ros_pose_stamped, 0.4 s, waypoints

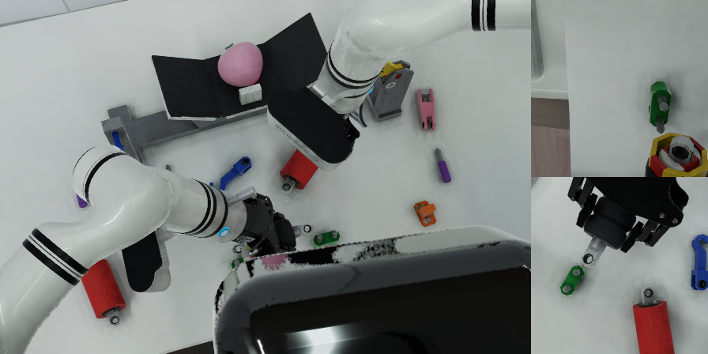R 364 -87 126, 8 9 -99, 82 56 12, 54. L 258 -9 77, 0 -49 -87, 100 6 -4, 43. Camera 16 71 922, 36 -9 -93, -24 -97 0
right_pose: {position: {x: 0.3639, y: -0.0870, z: 0.1259}, orientation: {x: 0.464, y: 0.884, z: 0.059, w: 0.013}}
right_gripper: {position: 0.0539}
left_pose: {position: {x: 0.2584, y: -0.0091, z: 0.0773}, orientation: {x: 0.660, y: 0.707, z: -0.186, w: 0.171}}
left_gripper: {position: 0.0425}

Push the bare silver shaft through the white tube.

right_pose: {position: {x: 0.3832, y: -0.1087, z: 0.1297}, orientation: {x: 0.425, y: 0.903, z: 0.056, w: 0.021}}
right_gripper: {position: 0.0546}
left_pose: {position: {x: 0.2546, y: -0.0270, z: 0.0656}, orientation: {x: 0.662, y: 0.703, z: -0.193, w: 0.176}}
left_gripper: {position: 0.0000}
